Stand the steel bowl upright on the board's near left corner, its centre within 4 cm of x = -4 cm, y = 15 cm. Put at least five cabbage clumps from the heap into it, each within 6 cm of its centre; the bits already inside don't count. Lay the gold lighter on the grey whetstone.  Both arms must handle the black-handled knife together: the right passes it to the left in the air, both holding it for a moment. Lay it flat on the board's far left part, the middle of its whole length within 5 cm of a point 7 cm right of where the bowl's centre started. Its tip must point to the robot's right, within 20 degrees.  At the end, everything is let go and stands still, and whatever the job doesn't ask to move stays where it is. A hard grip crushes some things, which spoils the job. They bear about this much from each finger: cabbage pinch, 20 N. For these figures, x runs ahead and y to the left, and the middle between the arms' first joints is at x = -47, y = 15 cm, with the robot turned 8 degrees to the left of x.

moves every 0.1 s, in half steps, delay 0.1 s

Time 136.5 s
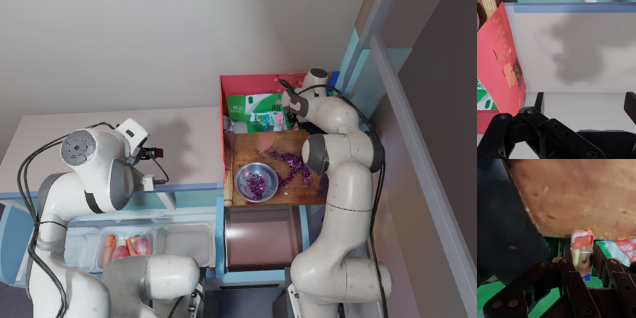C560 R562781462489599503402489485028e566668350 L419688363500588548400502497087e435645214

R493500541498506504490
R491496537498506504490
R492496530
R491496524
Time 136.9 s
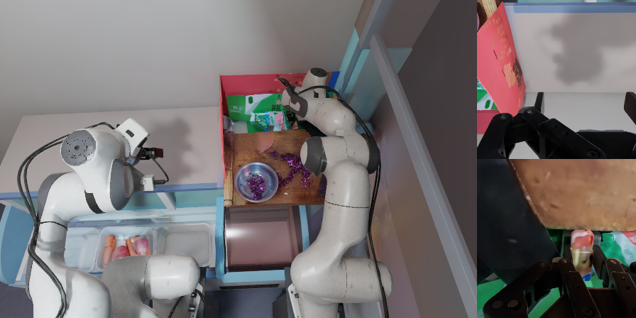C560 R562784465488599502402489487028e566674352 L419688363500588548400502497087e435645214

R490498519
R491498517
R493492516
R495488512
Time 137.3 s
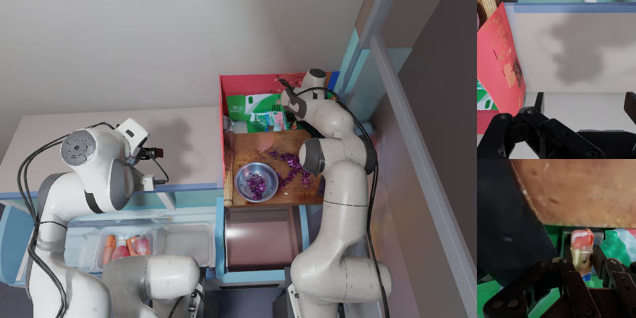C560 R561786467488599502402488487028e566677353 L419688363500588548400502497087e435645214

R497484511
R499482510
R498482508
R498480508
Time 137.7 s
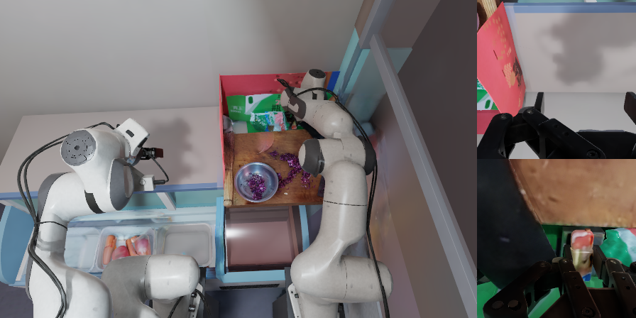C560 R561787467488599502402488487028e566679354 L419688363500588548400502497087e435645214

R498482508
R497488506
R498494504
hold
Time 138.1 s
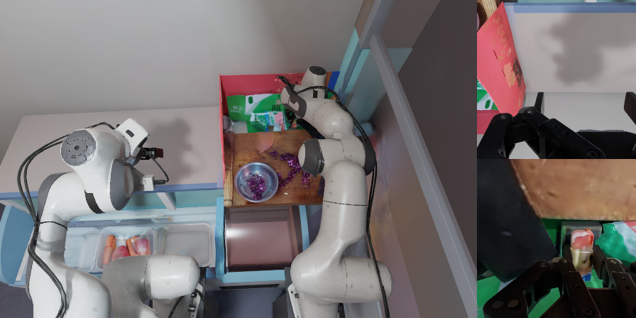C560 R561784468487599502401488489028e566679354 L419688363500588548400502497087e435645214

hold
hold
hold
hold
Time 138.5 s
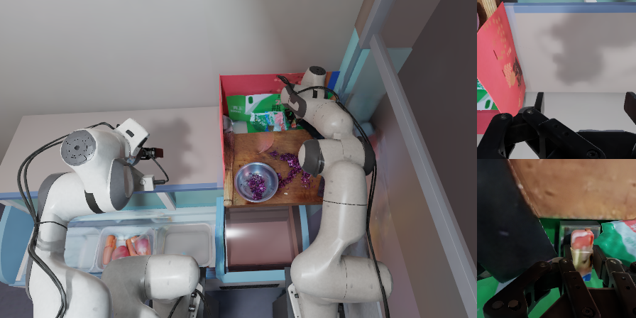C560 R560785468487599502401487489028e566680354 L419688363500588548400502497087e435645214

hold
hold
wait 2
R500500500501498497514
R502500499501498497509
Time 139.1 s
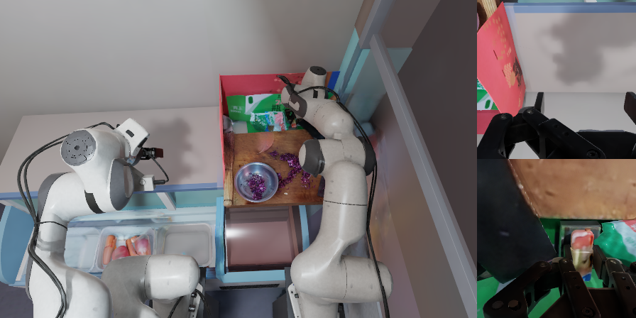C560 R560785468486599502401487489028e566680354 L419688363500588548400502497087e435645214

R502500499501498497509
hold
hold
hold
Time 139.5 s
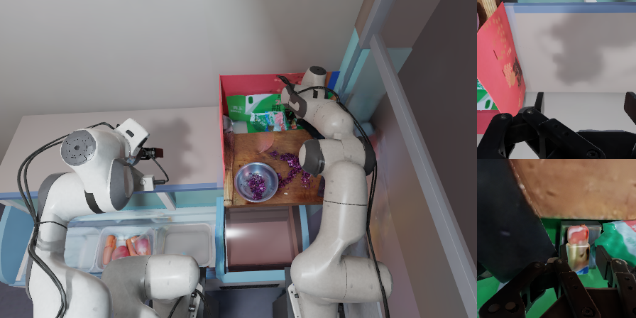C560 R561785468487599502401487489037e566680354 L419688363500588548400502497087e435645214

hold
hold
hold
hold
hold
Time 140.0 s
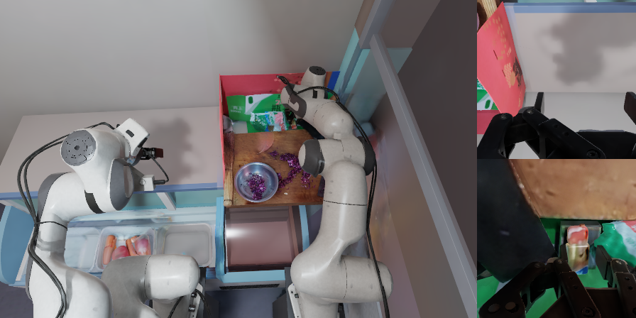C560 R560785469487599502401488488037e566679354 L419688363500588548400502497087e435645214

R502472496
R506446494
R508426474495502499500
R513414454487502498500
R519432420477504497515
